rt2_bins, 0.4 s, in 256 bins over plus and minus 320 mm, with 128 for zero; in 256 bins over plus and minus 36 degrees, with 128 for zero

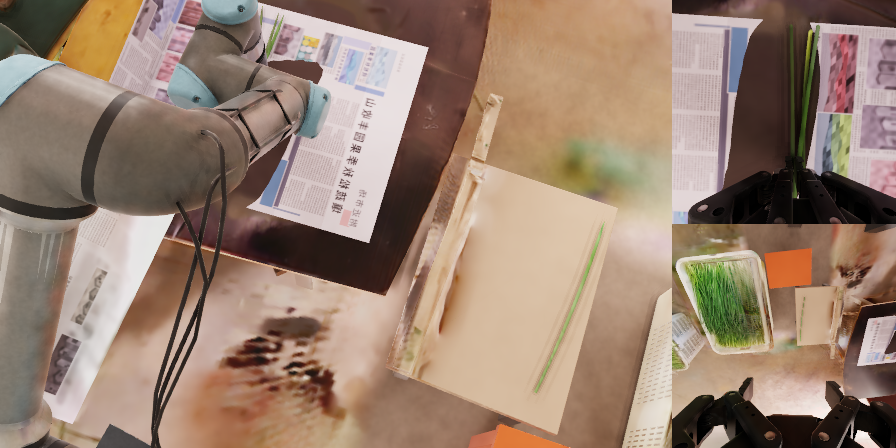R 380 -329 598, 47 4 -88, -2 100 3, 88. L 657 473 31, 0 -1 -100, -23 97 -1, 6. Camera 163 53 1363, 25 13 -96, 46 -89 0

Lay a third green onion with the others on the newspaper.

0 128 128 128 128 128 128 0 128 128 128 128 128 128 192
